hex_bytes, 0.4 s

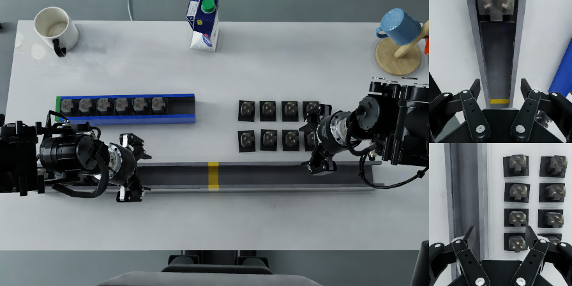R 214 820 184, -26 97 0, 0 0 100, 78. L -145 828 124, 31 95 1, 0 -1 100, 69. Camera 904, 1 97 23, 100 -1 0

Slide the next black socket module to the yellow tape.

A5E66F8857FD7F87FF1A8A267FA7528007FD7ED799
